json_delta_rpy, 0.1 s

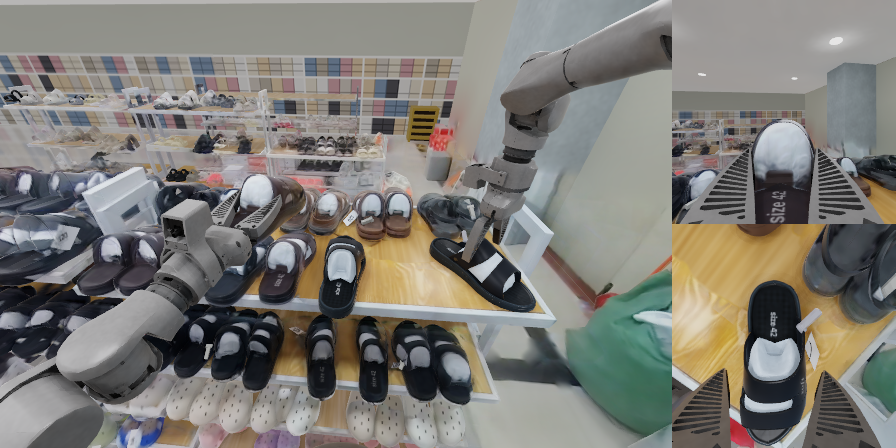R 449 -351 83, 0 -1 -100, 54 -84 0, 118. L 394 186 252, 96 -26 8, -26 -96 0, 78. Base. Camera -100 26 515, 84 0 -55, 0 -100 0

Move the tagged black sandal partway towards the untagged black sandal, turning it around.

{"right": {"position": {"x": -1.9, "y": 0.0, "z": -5.0}, "rotation": {"roll": 0.2, "pitch": 0.3, "yaw": -0.1}, "grip": 1.00}, "left": {"grip": 0.32}}
